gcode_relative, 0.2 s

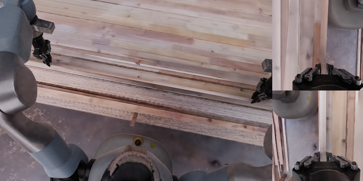R 401 -457 805, -29 0 -96, 96 1 -29, 16. L 398 460 806, -29 -1 -96, -96 0 29, 16. Camera 140 8 1628, 25 5 -97, 19 -98 0

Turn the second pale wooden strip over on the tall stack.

T1 G91 G1 X0.0 Y0.4 Z-4.8 A0.0 B0.0 C0.0 S0.0
T2 G91 G1 X-0.1 Y-0.4 Z-4.5 A0.0 B0.0 C0.0 S0.4
